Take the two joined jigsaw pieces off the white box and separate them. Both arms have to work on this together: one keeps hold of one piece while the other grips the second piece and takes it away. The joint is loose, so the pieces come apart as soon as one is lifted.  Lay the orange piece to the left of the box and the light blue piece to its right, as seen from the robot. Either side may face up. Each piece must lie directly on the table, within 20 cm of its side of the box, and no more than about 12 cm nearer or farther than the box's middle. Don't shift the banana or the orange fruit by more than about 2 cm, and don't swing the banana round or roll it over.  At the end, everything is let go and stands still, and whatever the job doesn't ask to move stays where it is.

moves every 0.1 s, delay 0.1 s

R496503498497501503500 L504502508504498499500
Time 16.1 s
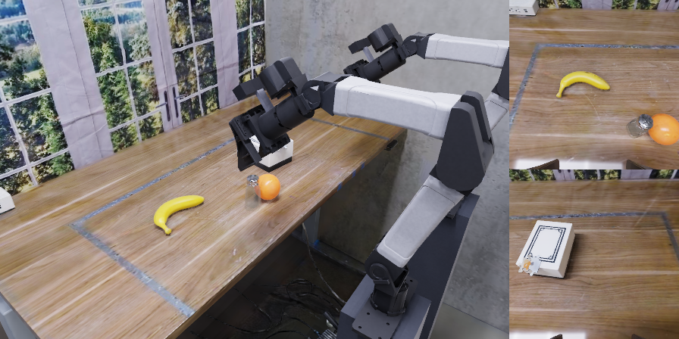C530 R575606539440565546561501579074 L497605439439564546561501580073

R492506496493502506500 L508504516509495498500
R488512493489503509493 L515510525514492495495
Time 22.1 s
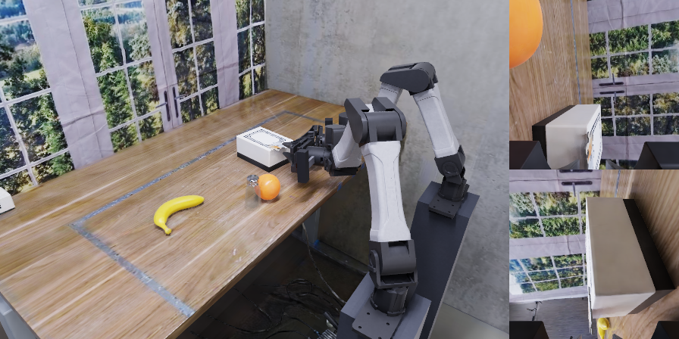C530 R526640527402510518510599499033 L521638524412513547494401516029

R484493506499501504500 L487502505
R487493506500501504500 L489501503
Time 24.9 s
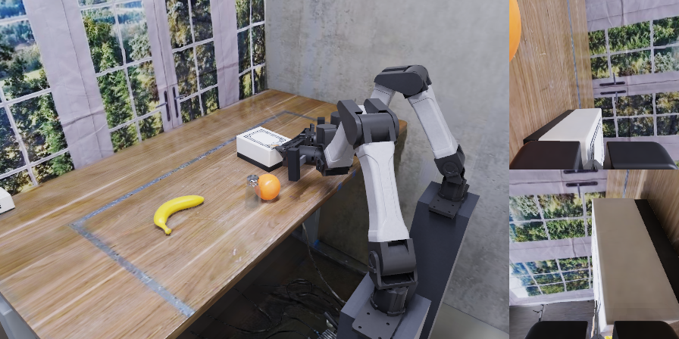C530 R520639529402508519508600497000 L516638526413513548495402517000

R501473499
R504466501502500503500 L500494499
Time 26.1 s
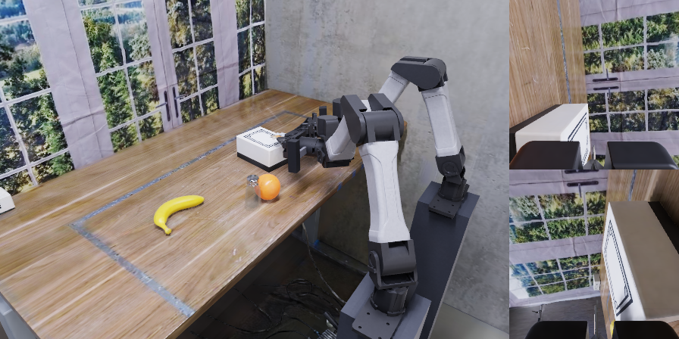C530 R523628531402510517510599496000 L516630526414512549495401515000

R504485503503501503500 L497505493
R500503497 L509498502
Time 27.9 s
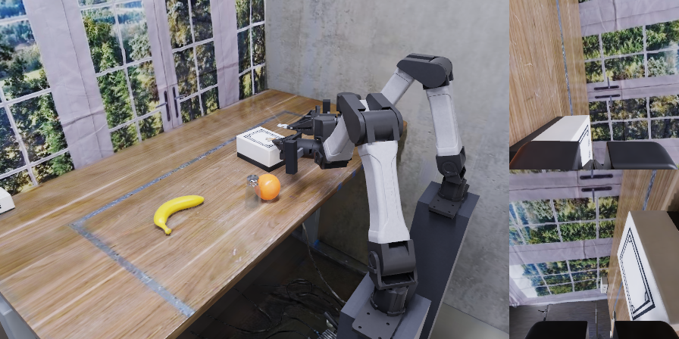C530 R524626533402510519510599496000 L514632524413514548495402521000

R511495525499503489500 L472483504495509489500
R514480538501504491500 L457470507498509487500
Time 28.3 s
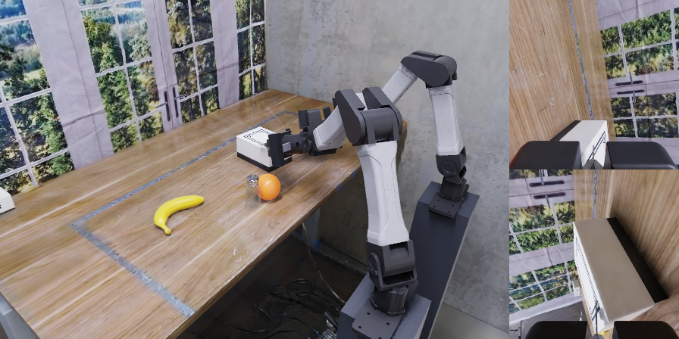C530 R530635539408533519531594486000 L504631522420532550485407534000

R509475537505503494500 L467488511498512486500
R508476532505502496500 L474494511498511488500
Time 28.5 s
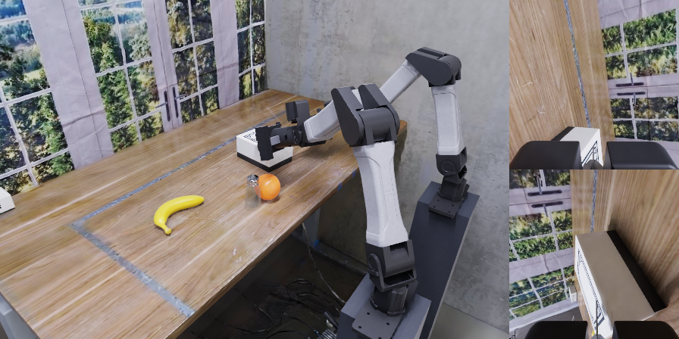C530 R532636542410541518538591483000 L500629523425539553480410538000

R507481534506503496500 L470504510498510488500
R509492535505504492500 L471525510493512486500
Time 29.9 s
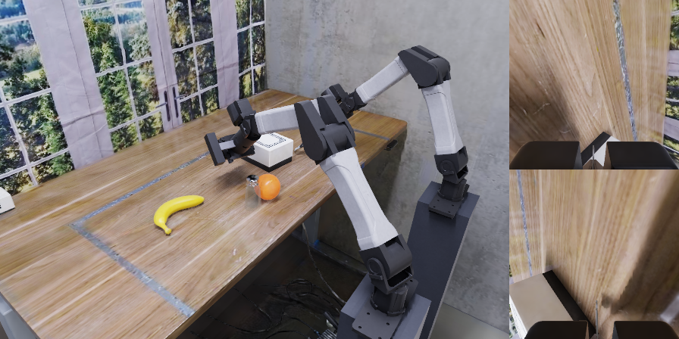C530 R539653554432571518567570474000 L488645526461570559465429561000

R495497516504504497500 L491532498495503495500
R496497516504504497500 L491532497494503495500
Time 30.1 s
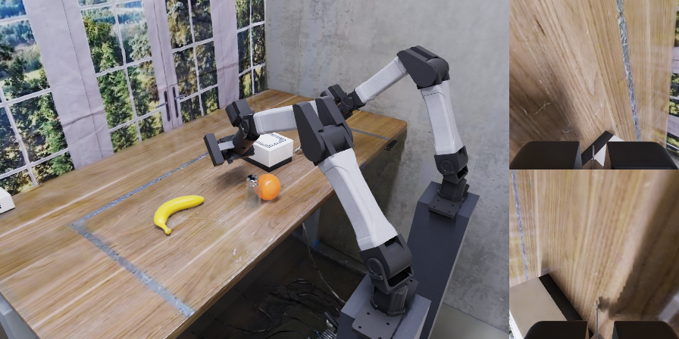C530 R539654554434573518568568474000 L488646526463572559465430563000

R495498515504504497500 L491533496494502495500
R496498514504503497500 L491529497495501496500
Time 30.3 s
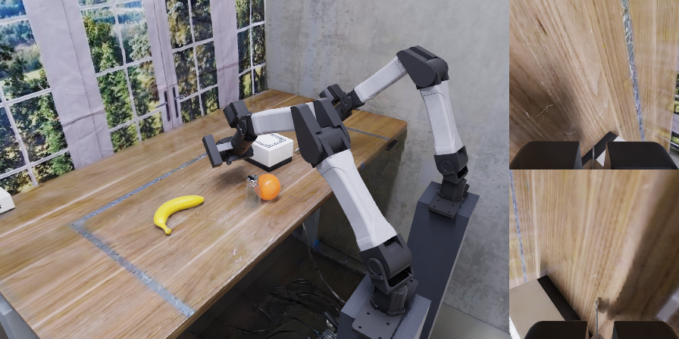C530 R539654555435573518569568473000 L488647526466574558465432565000

R496498514504503498500 L491526497497500497500
R497498513505503498500 L491523497497500498500
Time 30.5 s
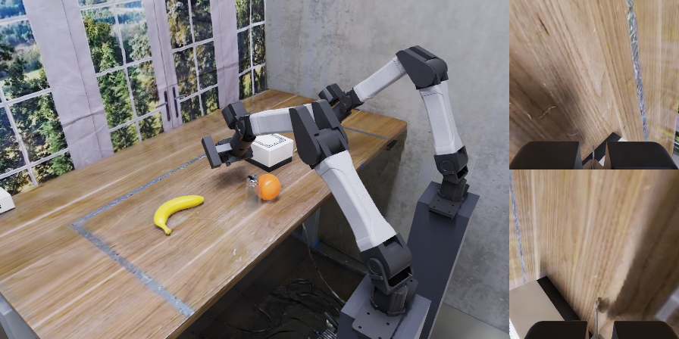C530 R539654555435574518569567473000 L488648526467574558465433565000

R497498513505503499500 L491523496497500498500
R497498512505503499500 L491523496497499498500
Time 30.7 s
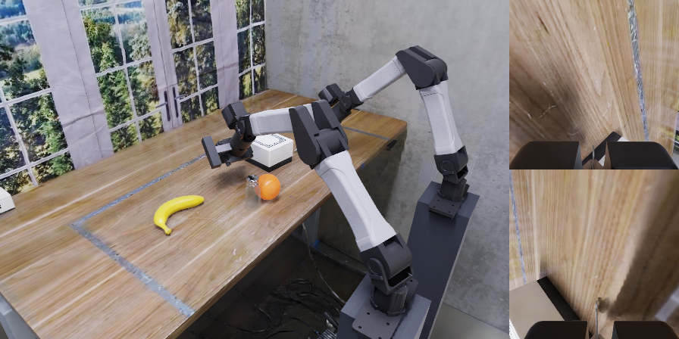C530 R539654555435574518569567473000 L489648526468574559465433565000

R497498512504503499500 L490524496497499498500
R498498511504503499500 L492522496497499498500
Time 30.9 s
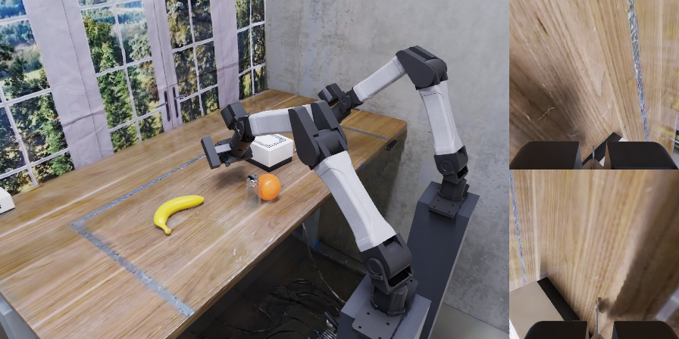C530 R538654556436574520569567473000 L487650525468575558464434566000

R499498509503502499500 L496515497
R500499505 L499505500
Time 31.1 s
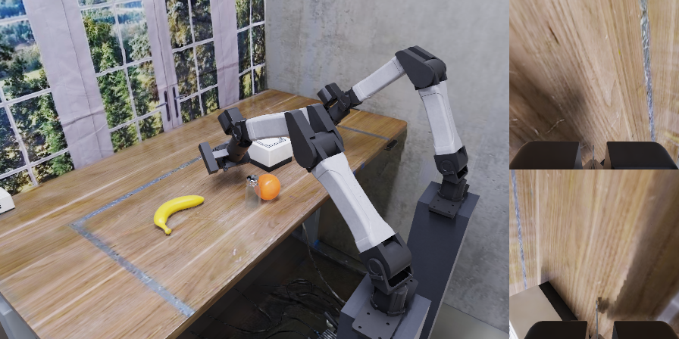C530 R538654557437574522569567474000 L486654524469576556463435567001

R499498503
hold
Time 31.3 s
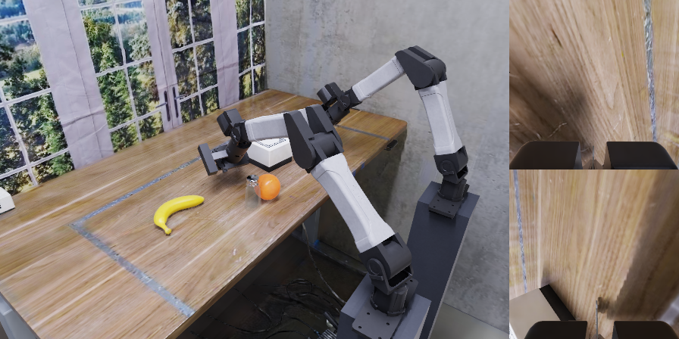C530 R538654558437574523570567474000 L486653525468576557463435566001

L502502500
L501502500
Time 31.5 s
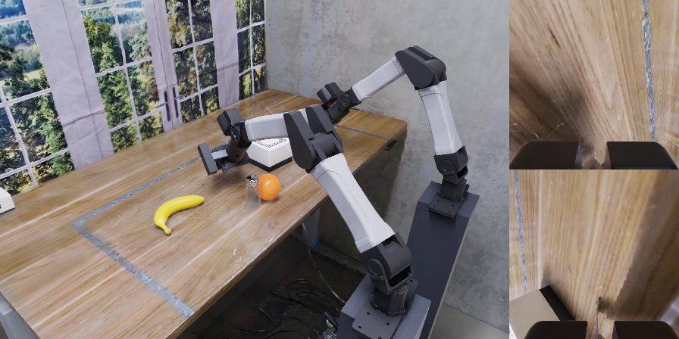C530 R538654558437574523570567474000 L486654525468576557463435566001

hold
R500499499
R500499499
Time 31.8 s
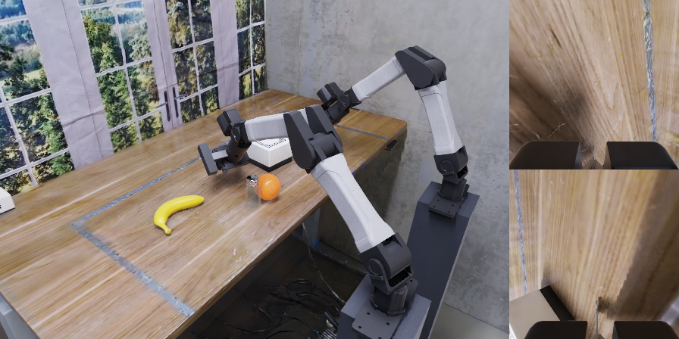C530 R538654558437574523570567474000 L486654525468576557463435567001

R499499499
R499499499
hold
R500499499500500501522 L501500500500500501522
R500499499500500501522 L501500500500500501522
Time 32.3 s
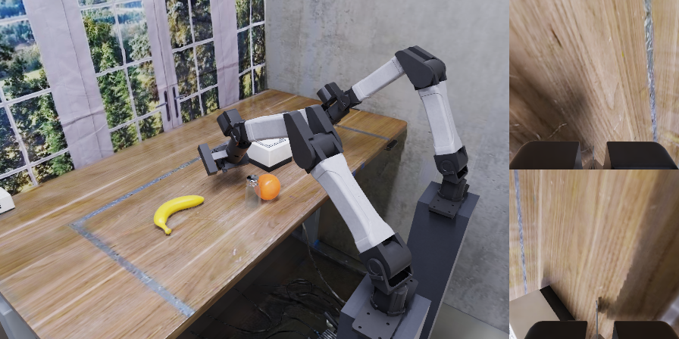C530 R538654558437574523570567474005 L486654525468576557463435567005

R500499499500500500516 L500500500500500500517
hold
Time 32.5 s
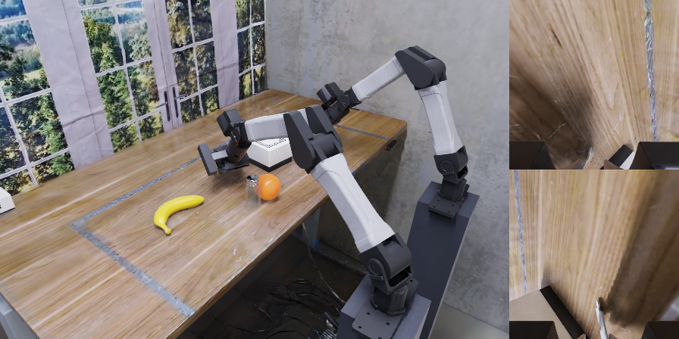C530 R538654558437574523570567474022 L486654525468576557463435567024

hold
hold
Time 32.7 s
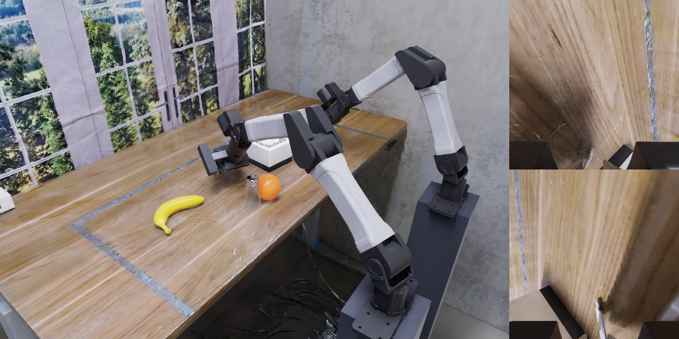C530 R538654558437574523570567474022 L486654525468576557463435567022

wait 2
R504495498 L502495496
R508490497 L504491493
R515481494 L509482486
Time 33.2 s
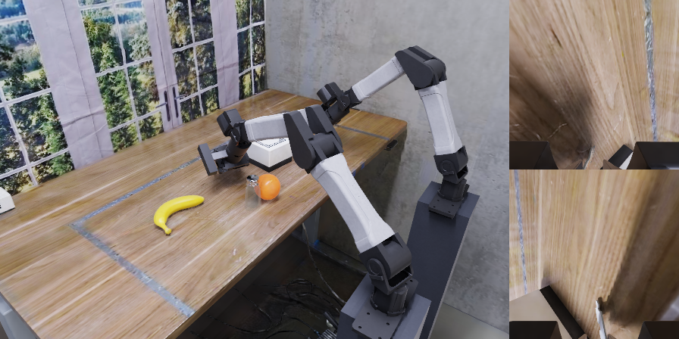C530 R539654558438575523570566474022 L486655524469577556463436567022

R520471491 L512470480
R524458491501500502508 L512448480502500502508
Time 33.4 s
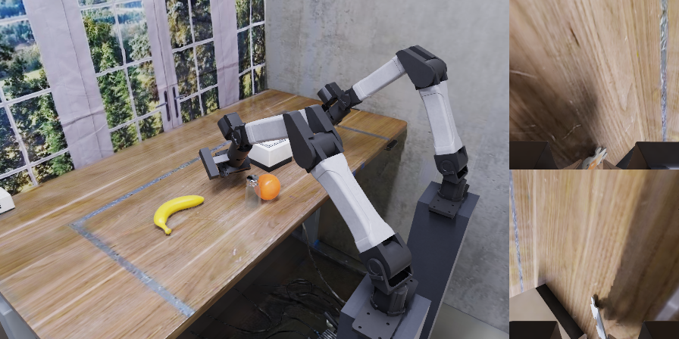C530 R541652556439576522571565473022 L489658521471580553461440570022

R525452493502500503508 L510431481505500504507
R524452493502500503524 L508427482505500504525
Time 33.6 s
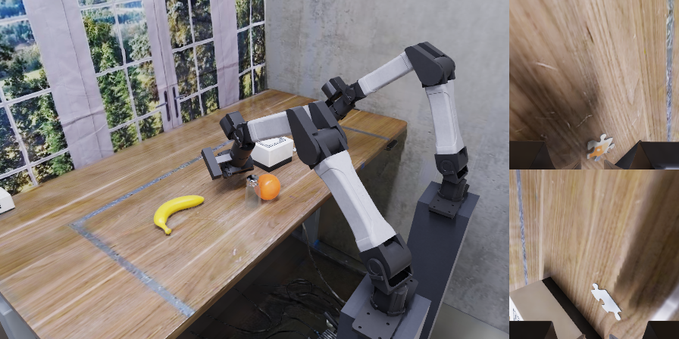C530 R544645555439576523571565473031 L490651518471579554462439569030

R522455492501499503519 L508433481504500503520
R518463493500499502532 L506448483503499502534
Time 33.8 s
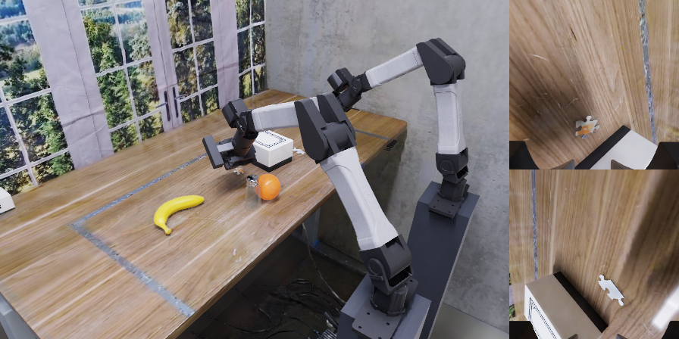C530 R548638554439576523571566473052 L492641516470578555463437568053

R512467496501499502522 L504458486502499502521
R506474500502499503511 L502470489502499501512
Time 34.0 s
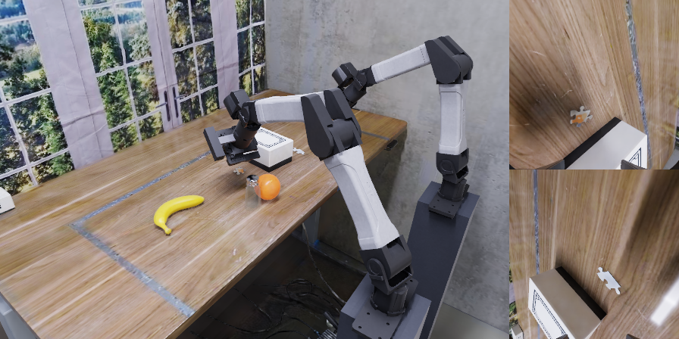C530 R551636552440577521572564472076 L493636515470578555463437568076

R501477503503499505500 L499476492
R500479503503499505500 L498477494503499502500
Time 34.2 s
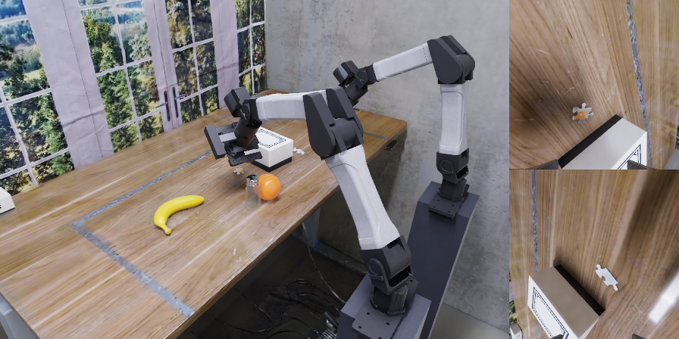C530 R551635552440577521572564472074 L493636514470578555462438569075

R501481503503499504500 L498477494503499502500
R500482503503499504500 L498477494503499502500
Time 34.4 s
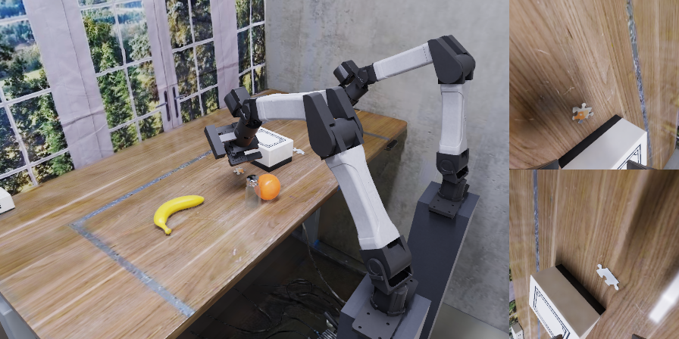C530 R551634552440577521572564472074 L493636514470578555462438569074

R500481503503500504500 L498477494503499502500
R500484502502500503500 L498479495503499502500
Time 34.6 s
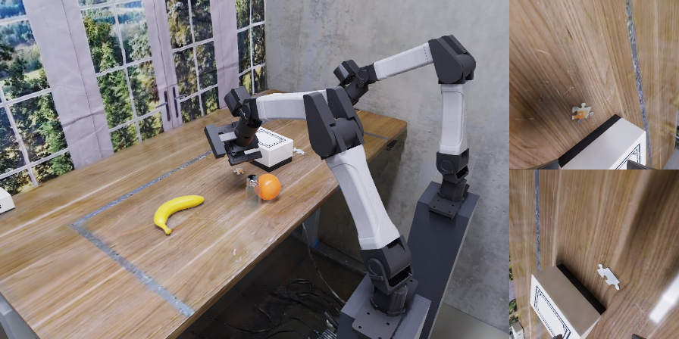C530 R551632553438576522571565473074 L493634514469577555463437568074

R500489501 L499486496
R500496500 L501498497
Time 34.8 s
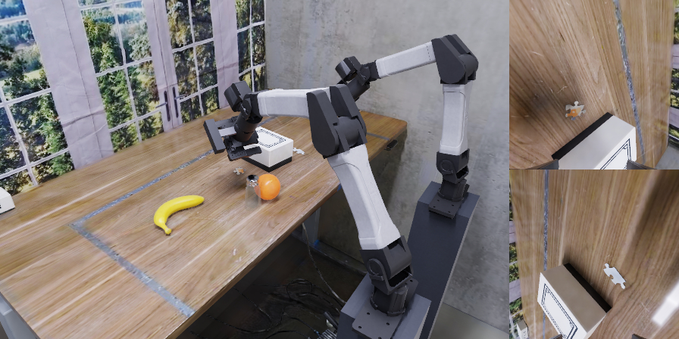C530 R551629553437574523569567474074 L492629513467575557464434566074

L501506498
R501503500 L501509499
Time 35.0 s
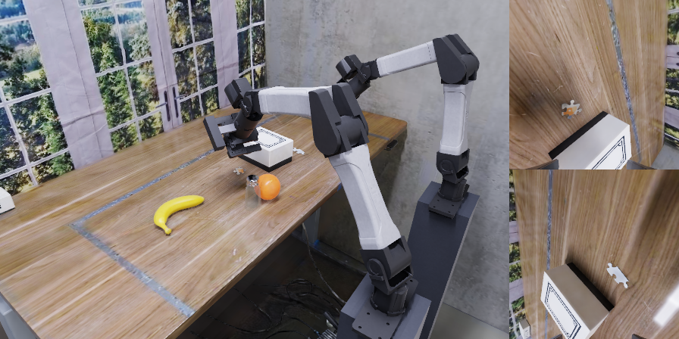C530 R551629553437574523569567474074 L493629513467575557464434566074

R501502500 L500506500
R500502500 L500505500
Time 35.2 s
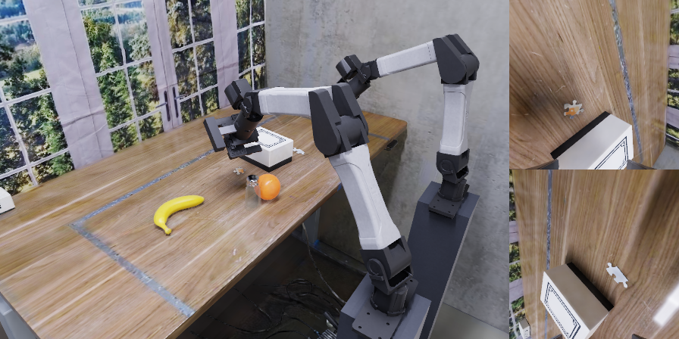C530 R551629553437574523569567474074 L493629513468576557463435566074

R500502500 L500505500
L500504500
L500504500
L500504500
R500502500 L500504501
L500504501
L500503501
L500503501
L500503501
L500503501
L500503501
L500503500
L500503501
L500503500
L500503501
L500502500
hold
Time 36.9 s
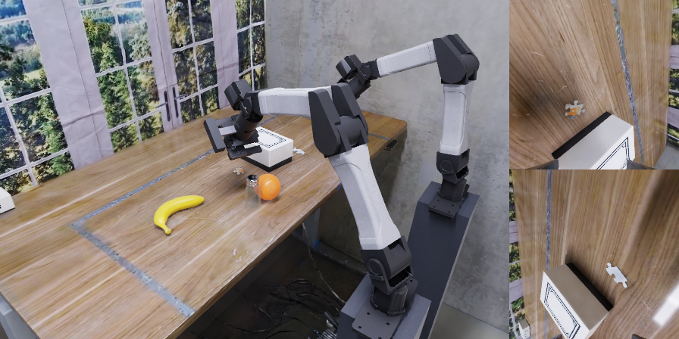C530 R551629553437574523569567474074 L493630513468576556463435567074

hold
hold
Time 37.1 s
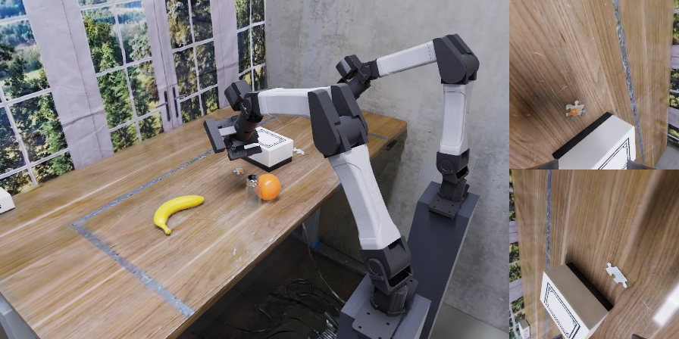C530 R551629553437574523569567474074 L493630513468576556463435567074

hold
hold
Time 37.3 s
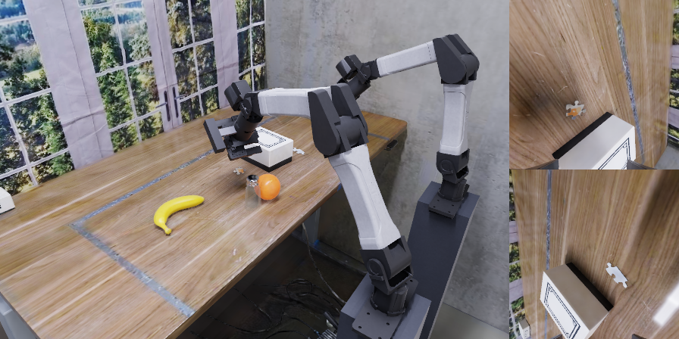C530 R551629553437574523569567474074 L493630513468576556463435567074

hold
hold
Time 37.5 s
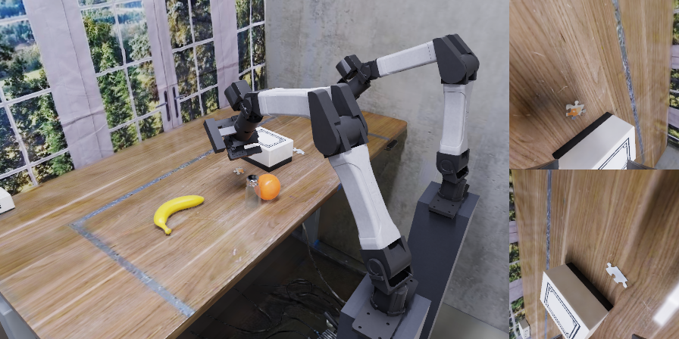C530 R551629553437574523569567474074 L493630513468576556463435567074

hold
hold
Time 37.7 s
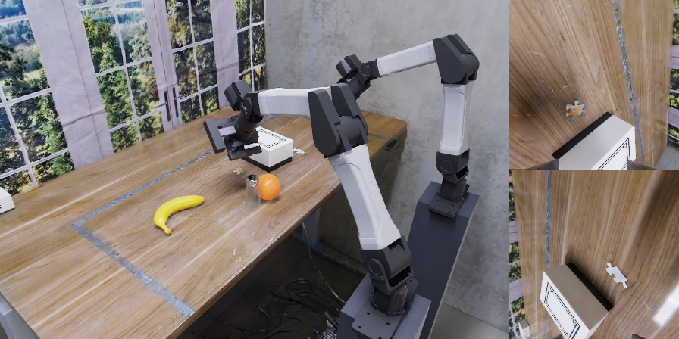C530 R551629553437574523569567474074 L493630513468576556463435567074

done
